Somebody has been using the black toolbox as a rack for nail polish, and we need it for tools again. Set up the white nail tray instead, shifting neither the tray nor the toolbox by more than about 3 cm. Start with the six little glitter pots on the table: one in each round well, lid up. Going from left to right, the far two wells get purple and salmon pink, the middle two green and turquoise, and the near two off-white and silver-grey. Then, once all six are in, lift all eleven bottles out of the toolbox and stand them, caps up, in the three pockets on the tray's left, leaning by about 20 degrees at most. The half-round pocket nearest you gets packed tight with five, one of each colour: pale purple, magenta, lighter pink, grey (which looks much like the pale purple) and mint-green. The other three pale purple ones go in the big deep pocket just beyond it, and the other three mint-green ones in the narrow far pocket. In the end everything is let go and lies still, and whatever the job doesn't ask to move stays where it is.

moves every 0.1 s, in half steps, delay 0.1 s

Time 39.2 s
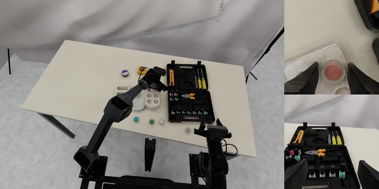C560 R578698329510527596599499490054 L518730395512596526591500458034

R449524511476472502491 L500488500
R449518511476472500500 L500480500502500498500
R446512514473472499500 L487464498
R444512514471472499500 L477450498504496497500
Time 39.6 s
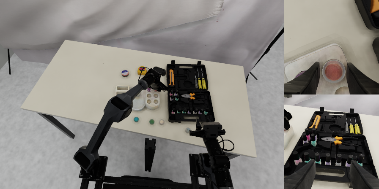C560 R570703330495542591600499506045 L518729395512596526591500458034

R442514515471472497500 L453450496504492497506
R442516515471474495500 L434458496502490498506
R438518515470474493500 L422470496502488498500
R438518515468476494500 L418474499504486497500
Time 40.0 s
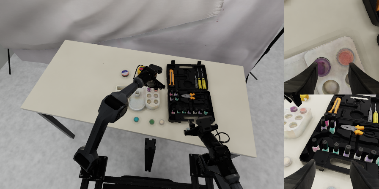C560 R560707331481559579597501524045 L509722394511596526592500462039

R434520518470476489500 L418478497506486497500
R430522519472476489500 L418480497506486497500
R428526519474476489500 L418480497506484497500
R426528520474476489500 L418482499506484499500
